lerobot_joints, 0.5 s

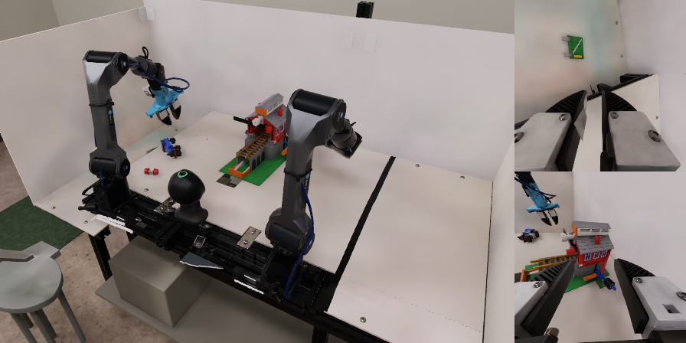R joints -8 96 -47 -79 -60 31, 402 -127 314, 56 79 -24, 82 -51 25, 70. L joints 15 103 -70 2 38 -61, 407 410 203, 38 13 -92, 91 -25 34, 23. Camera -543 -509 840, 71 40 -57, 49 -87 0
{"right_j1.pos": -8.1, "right_j2.pos": 96.3, "right_j3.pos": -46.7, "right_j4.pos": -79.2, "right_j5.pos": -59.7, "right_j6.pos": 31.0, "right_grip.pos": 74, "left_j1.pos": 15.1, "left_j2.pos": 102.5, "left_j3.pos": -69.9, "left_j4.pos": 1.6, "left_j5.pos": 38.5, "left_j6.pos": -60.7, "left_grip.pos": 25}

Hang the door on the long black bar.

{"right_j1.pos": -8.1, "right_j2.pos": 96.3, "right_j3.pos": -46.7, "right_j4.pos": -79.2, "right_j5.pos": -59.7, "right_j6.pos": 31.0, "right_grip.pos": 74, "left_j1.pos": 22.7, "left_j2.pos": 108.4, "left_j3.pos": -71.6, "left_j4.pos": -10.0, "left_j5.pos": 37.2, "left_j6.pos": -69.6, "left_grip.pos": 25}
